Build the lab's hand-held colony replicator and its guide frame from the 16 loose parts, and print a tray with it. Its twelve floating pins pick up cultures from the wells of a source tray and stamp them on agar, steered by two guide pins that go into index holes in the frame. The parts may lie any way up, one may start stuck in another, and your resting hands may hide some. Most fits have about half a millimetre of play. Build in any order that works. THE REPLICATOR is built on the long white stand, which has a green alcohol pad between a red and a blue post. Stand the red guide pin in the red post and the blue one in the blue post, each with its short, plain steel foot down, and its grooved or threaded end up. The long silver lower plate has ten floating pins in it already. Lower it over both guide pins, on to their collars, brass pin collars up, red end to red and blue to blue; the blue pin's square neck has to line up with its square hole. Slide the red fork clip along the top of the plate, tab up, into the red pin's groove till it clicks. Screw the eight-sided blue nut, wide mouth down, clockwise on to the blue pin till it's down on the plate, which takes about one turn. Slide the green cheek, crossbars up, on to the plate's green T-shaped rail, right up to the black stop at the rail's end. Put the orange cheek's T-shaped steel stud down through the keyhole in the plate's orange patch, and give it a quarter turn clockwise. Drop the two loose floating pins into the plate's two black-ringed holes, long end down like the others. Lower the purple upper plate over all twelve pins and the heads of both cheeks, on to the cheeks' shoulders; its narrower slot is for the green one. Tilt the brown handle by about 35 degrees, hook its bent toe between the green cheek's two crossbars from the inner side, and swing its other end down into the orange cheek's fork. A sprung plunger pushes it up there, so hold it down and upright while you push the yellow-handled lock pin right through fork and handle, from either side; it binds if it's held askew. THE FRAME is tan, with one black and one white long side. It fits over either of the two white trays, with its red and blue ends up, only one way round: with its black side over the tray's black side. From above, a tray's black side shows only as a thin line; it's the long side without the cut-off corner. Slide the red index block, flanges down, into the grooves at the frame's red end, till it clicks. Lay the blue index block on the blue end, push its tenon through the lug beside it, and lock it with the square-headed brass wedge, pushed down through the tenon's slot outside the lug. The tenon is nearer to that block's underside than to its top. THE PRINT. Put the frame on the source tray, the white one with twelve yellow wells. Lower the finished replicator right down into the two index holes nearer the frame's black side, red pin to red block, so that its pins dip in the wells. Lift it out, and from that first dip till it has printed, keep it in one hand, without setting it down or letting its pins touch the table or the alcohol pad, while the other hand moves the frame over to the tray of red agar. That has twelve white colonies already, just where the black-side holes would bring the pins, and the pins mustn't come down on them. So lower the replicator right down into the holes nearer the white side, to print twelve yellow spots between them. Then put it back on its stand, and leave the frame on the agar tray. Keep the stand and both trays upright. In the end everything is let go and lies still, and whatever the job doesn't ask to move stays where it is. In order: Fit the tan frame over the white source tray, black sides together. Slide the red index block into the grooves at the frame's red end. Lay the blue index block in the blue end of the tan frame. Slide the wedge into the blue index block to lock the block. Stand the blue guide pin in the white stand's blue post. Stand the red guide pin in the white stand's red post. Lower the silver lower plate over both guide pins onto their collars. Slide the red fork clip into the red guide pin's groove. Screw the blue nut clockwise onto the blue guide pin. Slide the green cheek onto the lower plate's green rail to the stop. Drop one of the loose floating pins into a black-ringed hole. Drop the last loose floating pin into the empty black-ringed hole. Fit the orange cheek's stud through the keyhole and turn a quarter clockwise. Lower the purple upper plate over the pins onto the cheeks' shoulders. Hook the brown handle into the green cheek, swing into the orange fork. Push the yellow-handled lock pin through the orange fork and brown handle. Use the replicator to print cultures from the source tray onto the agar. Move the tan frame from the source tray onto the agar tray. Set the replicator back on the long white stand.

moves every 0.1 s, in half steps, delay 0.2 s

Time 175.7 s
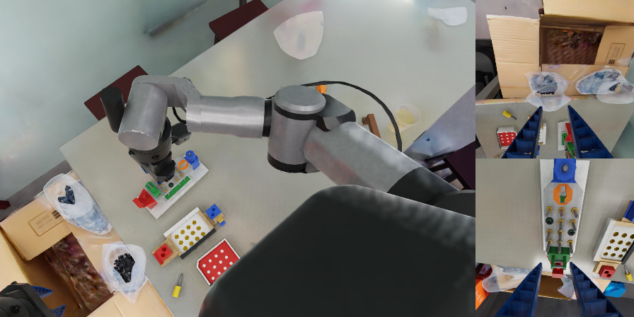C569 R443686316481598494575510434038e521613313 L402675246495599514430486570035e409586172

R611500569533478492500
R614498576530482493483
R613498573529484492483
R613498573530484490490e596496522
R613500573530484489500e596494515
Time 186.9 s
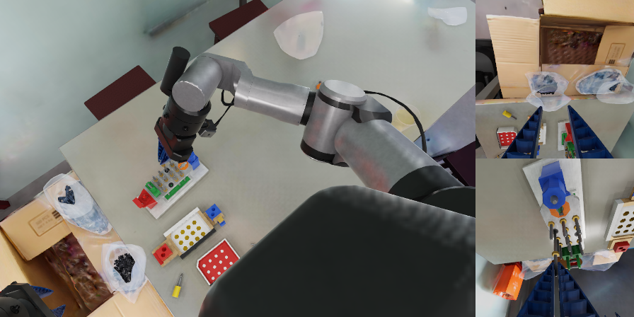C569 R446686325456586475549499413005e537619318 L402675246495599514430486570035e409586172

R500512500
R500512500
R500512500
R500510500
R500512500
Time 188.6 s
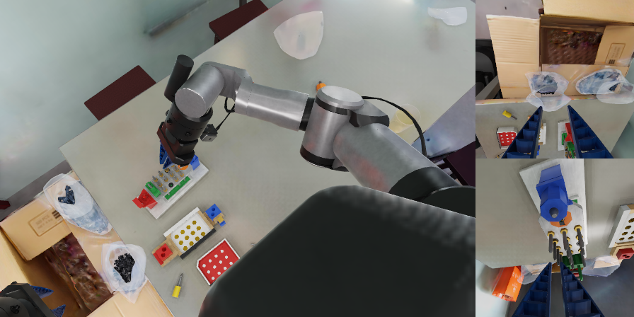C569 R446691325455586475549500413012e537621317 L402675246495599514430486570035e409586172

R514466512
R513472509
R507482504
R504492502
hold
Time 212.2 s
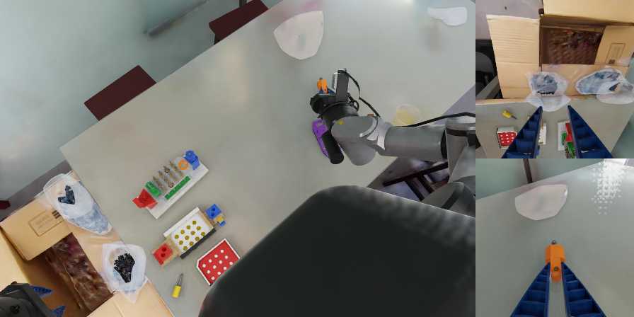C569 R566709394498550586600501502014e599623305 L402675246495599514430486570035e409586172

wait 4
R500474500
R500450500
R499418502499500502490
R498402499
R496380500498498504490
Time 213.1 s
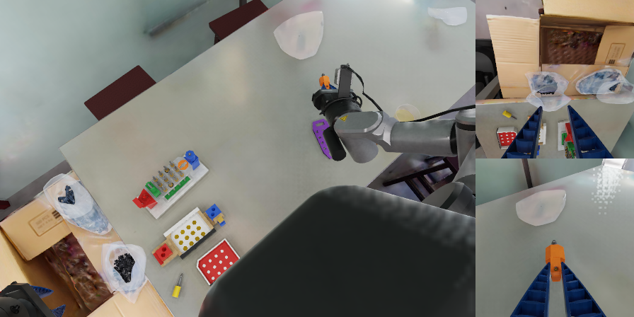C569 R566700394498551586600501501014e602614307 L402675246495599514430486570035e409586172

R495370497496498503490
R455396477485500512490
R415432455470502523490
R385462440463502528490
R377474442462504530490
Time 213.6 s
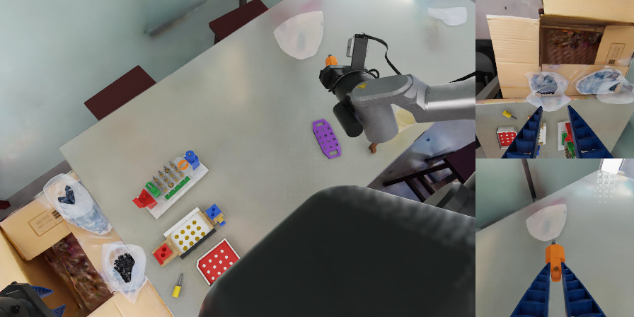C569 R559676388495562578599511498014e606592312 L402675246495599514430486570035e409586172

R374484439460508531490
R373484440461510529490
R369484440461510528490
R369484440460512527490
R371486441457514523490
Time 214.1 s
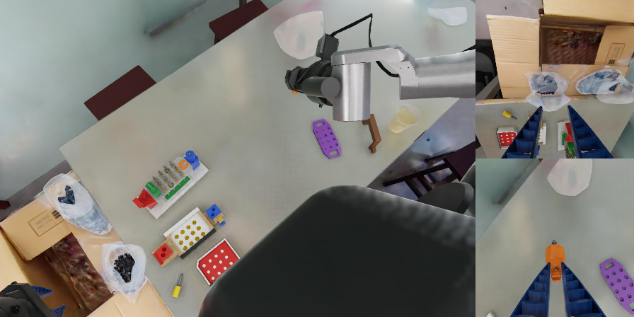C569 R530674371483584551594530482014e599591317 L402675246495599514430486570035e409586172

R371488439456514520490
R371492439456514520490
R372496438455516518490e404562521
R375500437454516515490e393556516
R372500435453516514490
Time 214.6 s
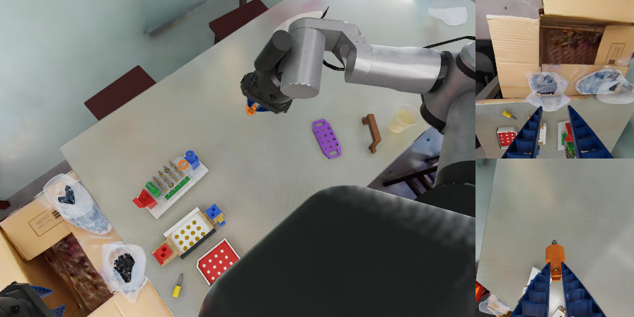C569 R500673354474595517584531456014e580605324 L402675246495599514430486570035e409586172

R375500437453516508490
R379502434453516505490
R388502439455514504490
R400504445459514502490
R422522456467510499490
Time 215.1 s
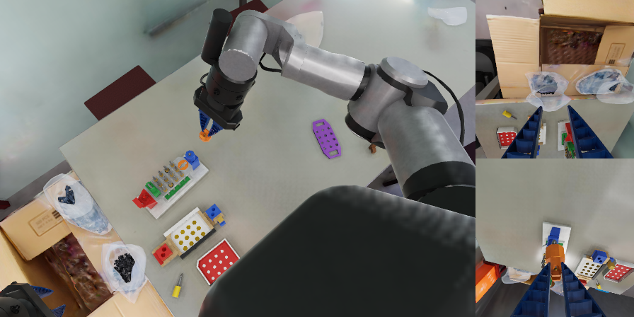C569 R473674339467593484575516436014e557614325 L402675246495599514430486570035e409586172

R439540465474506498490
R469552482485506499490
R486552493491504500490
R496546498
R496536498
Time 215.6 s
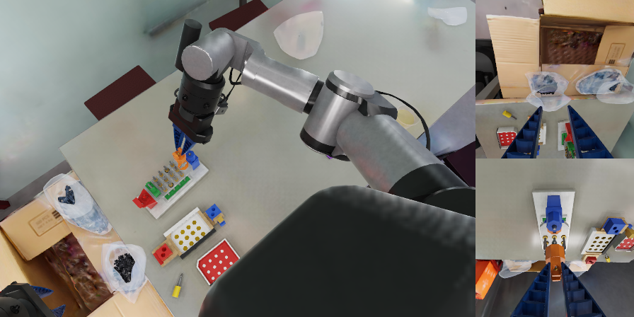C569 R459682330465587465570500429014e537616320 L402675246495599514430486570035e409586172

R496516500
R497506501
hold
hold
R497504501
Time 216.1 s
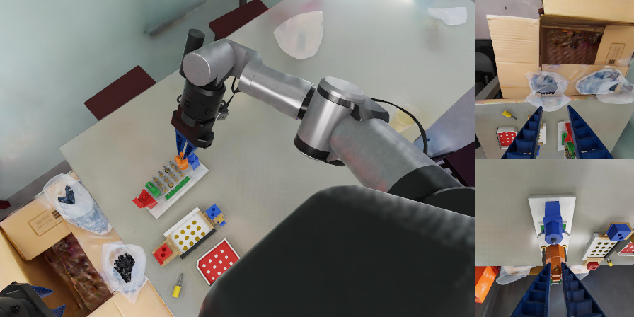C569 R459688330465587464570498428014e535617319 L402675246495599514430486570035e409586172

R496506500
R497506501
R497506501
R497506501
R498506499
R500506500
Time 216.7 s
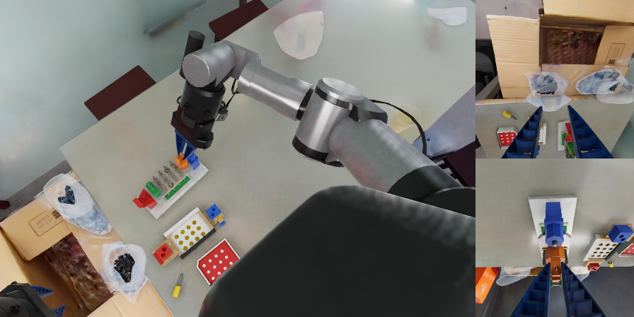C569 R458689330465587464570498428014e534617318 L402675246495599514430486570035e409586172

R500508500
R500512500
R500512500
R500510500
R500508500
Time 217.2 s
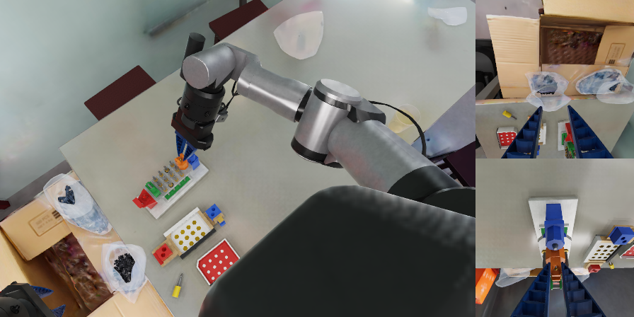C569 R458691330465587464570498429014e533618318 L402675246495599514430486570035e409586172

R500510500
R500510500
R500510500
R498510499
R498508499
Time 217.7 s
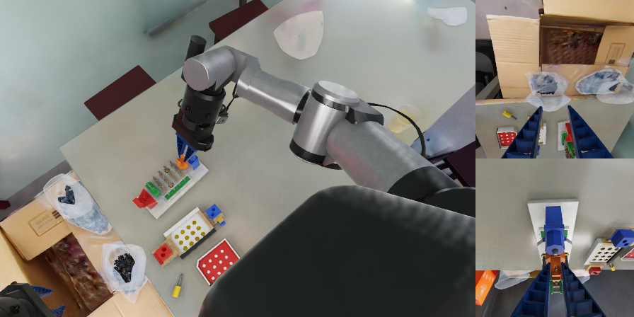C569 R458693330465587464570498429014e533618317 L402675246495599514430486570035e409586172

hold
hold
R500500500
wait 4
R500502500498516499490
R501502498496530500490
R504502497497534501490
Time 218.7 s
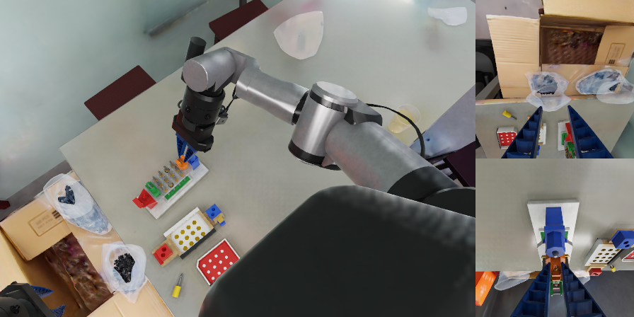C569 R458694330465587465568498427014e533619317 L402675246495599514430486570035e409586172

R502502496500534500490
R502502496502534501490
R502502496501534503490
R502502496501534503490
R502502496500534500490
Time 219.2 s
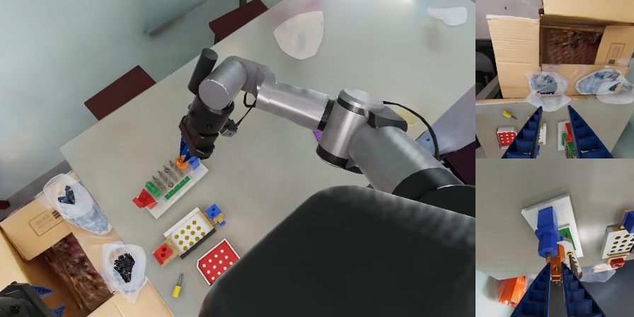C569 R458694330456587477541496409014e547625318 L402675246495599514430486570035e409586172

R502502496500534500490
R502502496502534501490
R502502496502534501490
R502502496500534500490
R502502496500534500490
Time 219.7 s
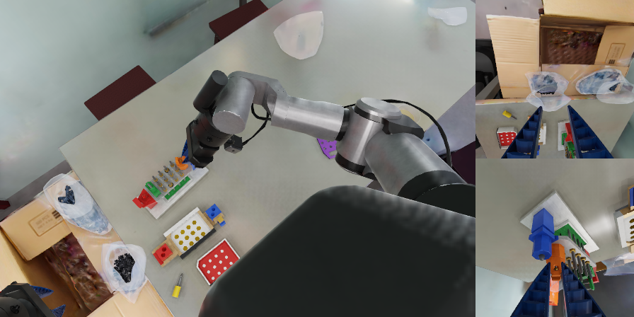C569 R459694330450587494506497400014e556630315 L402675246495599514430486570035e409586172

R500502496502534501490
R500502496502534501490
R500502496500534500490
R500502496500534500490
R500502496500534500490e488530467
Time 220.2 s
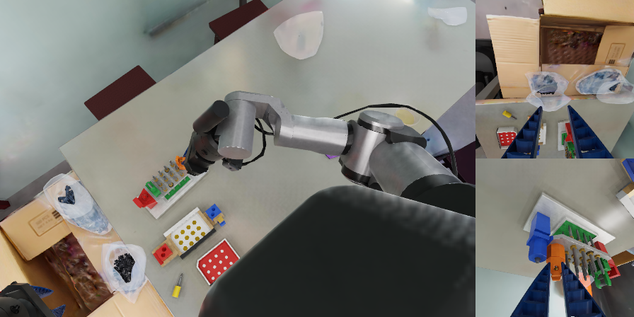C569 R459694329451586511474497403014e558635310 L402675246495599514430486570035e409586172

R498502495500534500490e484530465
R498502495498536499490
R498502495500534500490
R498502495500534500490
R498502495500534500490
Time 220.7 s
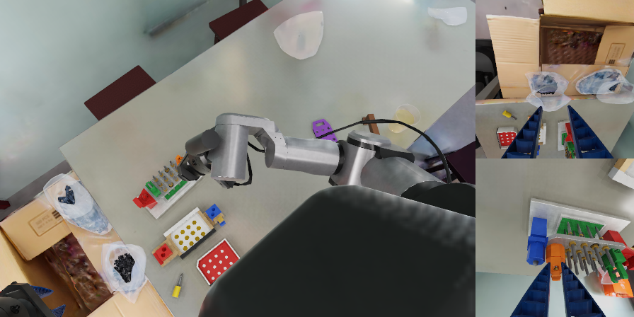C569 R459694329456587524447497415014e555641304 L402675246495599514430486570035e409586172

R498502495500536500490
R497502496500520500490
R497502496
hold
hold
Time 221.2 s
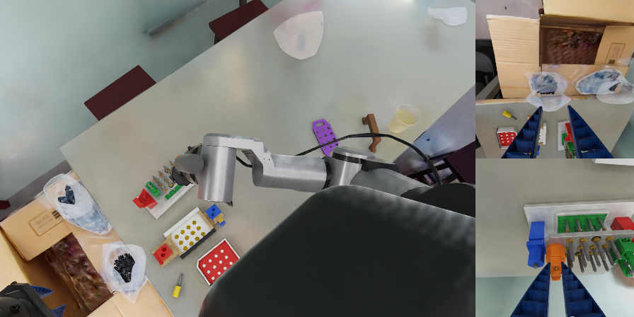C569 R458694329463586535428497431014e549644299 L402675246495599514430486570035e409586172

R499502497498500499514
R499502497498500499512
R501496498500500500509
R505492498
R510478494
R516470490
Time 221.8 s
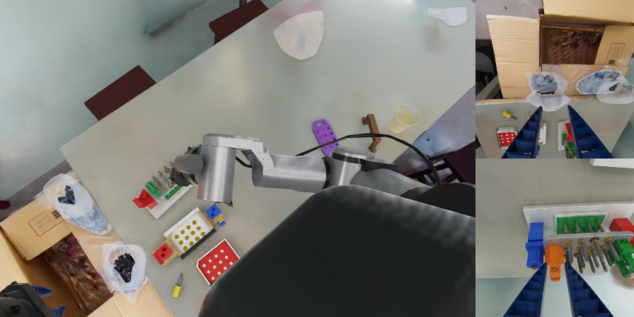C569 R458693328463586534428497431024e549644298 L402675246495599514430486570035e409586172

R513468491e504504493
R511472492e502506492
R506484496
R501494498
hold
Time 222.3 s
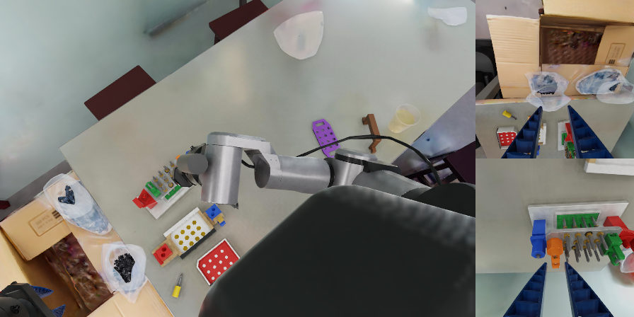C569 R461687326463586535428497431024e551645298 L402675246495599514430486570035e409586172

hold
R526506506502486492500
R549512514506470483500
R579518529513454475500
R594520532514442471500
R615526538515432465507
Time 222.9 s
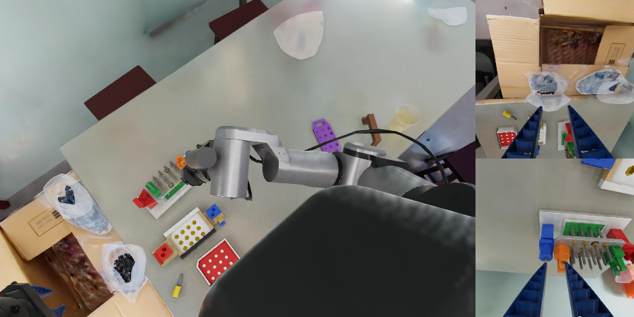C569 R467688327465588531440505420024e556642302 L402675246495599514430486570035e409586172

R623530540516424463507
R630530544514422464540
R632530540511422465540
R633530543510420467530
R633532543509420469511
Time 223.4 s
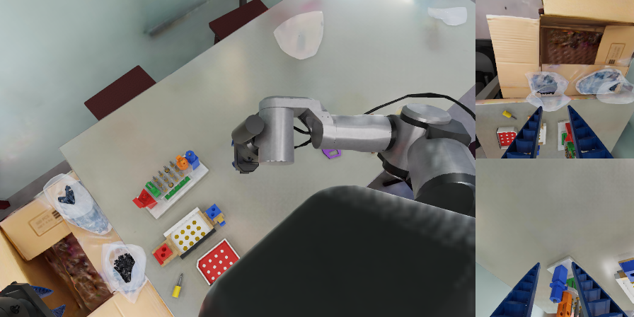C569 R495695335474594522509525404053e579628313 L402675246495599514430486570035e409586172

R634532545507420472500
R633532543506420471500
R633532543503422472500
R629530538499422475500
R621528539498428481500
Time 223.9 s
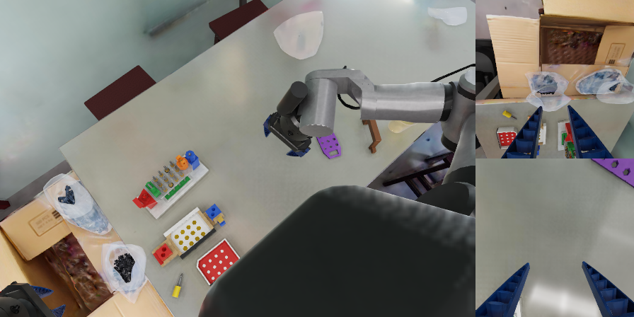C569 R530703345486598511584517449074e595608316 L402675246495599514430486570035e409586172

R613526535497432483500
R599522530496444485500
R583518526496450489500
R569514524497458492500
R562512520497466492500
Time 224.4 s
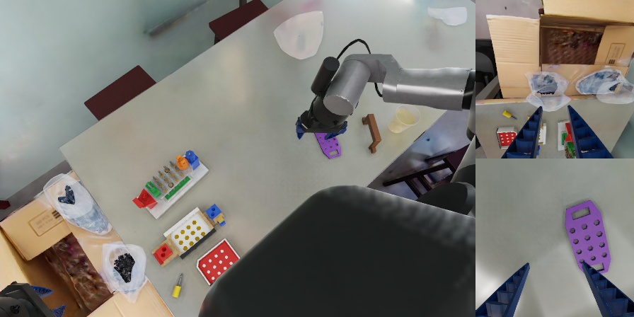C569 R553709352495600503600505503074e598602316 L402675246495599514430486570035e409586172

R546510515496474494500
R538508510496482496500
R518506505498492499500
R505502503
hold
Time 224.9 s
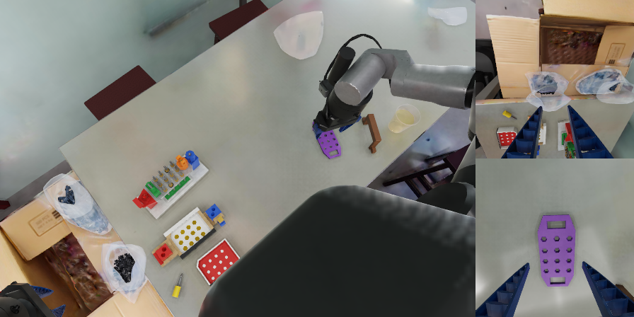C569 R565711355499600500596501530074e599603316 L402675246495599514430486570035e409586172

hold
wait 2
R501518503
R501536503
R500540500
R497530501
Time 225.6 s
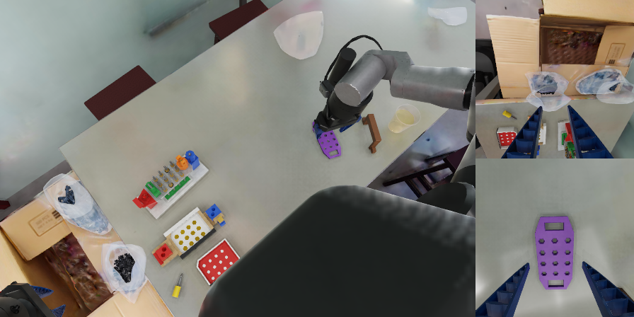C569 R566714356499600500596501530074e598604316 L402675246495599514430486570035e409586172

R498516504501500498471
R499506502501500498471
R499486502500500500483
R499474502500500500488
R499470502500500500488
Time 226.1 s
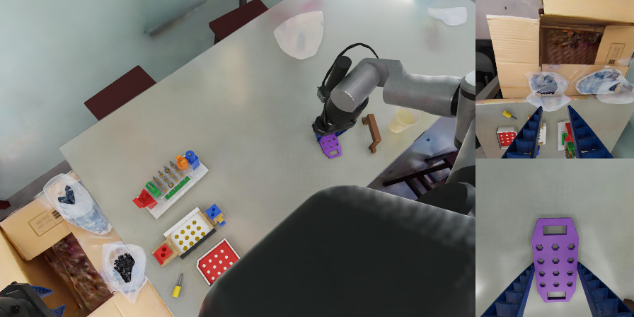C569 R566719356500600500596500530058e597608316 L402675246495599514430486570035e409586172

R500474500500500500488
R501486498
R500494500
R501498498
hold
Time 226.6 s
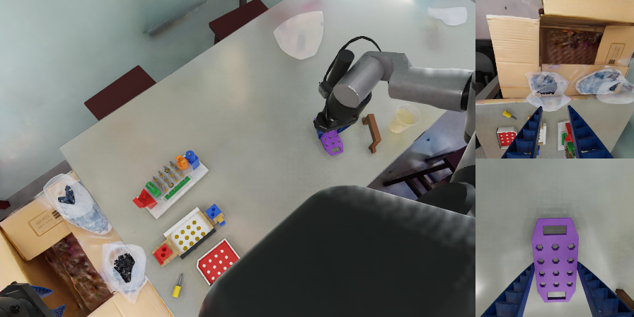C569 R566714356500600500595500530058e598604316 L402675246495599514430486570035e409586172

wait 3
R494474499500494500490
R488450496500486500490
R481416497500476500490
R478396495500472500490
R452386494502462501490
R431388485502454501490
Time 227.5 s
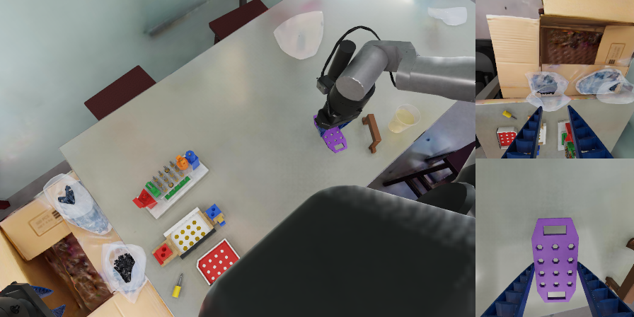C569 R564702354500600499591500541058e600597317 L402675246495599514430486570035e409586172

R395418476502448501490
R377446473502446501490
R357472464500444504490
R357482464500446504490
R356490461501446503490
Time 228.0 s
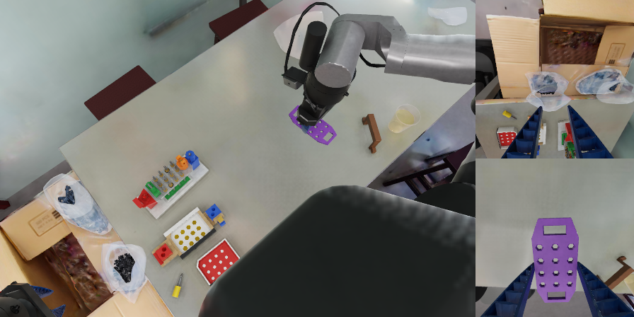C569 R543682348502600500567499575058e594593320 L402675246495599514430486570035e409586172

R357490464501446503490
R358492462501448503490
R360494463501448503490
R361500461499448502490
R362502462500448500490
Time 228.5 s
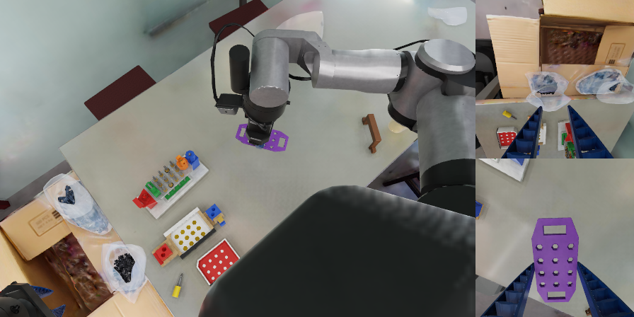C569 R509680338501600500525500597058e570606327 L402675246495599514430486570035e409586172

R364502463500450500490
R364502463502450501490e369488476
R376504466502452501490e379482470
R384504468502454501490
R400508472500460500490
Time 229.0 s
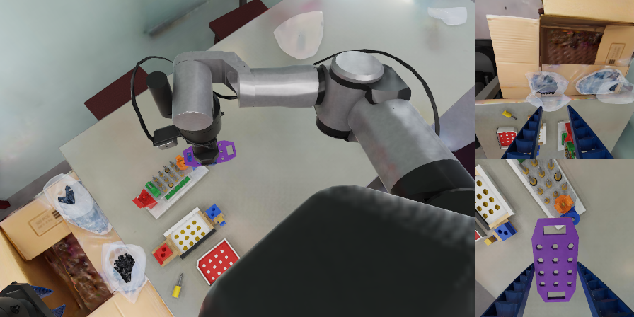C569 R475681329500600499478501598058e539609323 L402675246495599514430486570035e409586172

R410510475500460500490
R431518481502460501490
R444522483502460501490
R462524490503466499490
R470520494503472499490
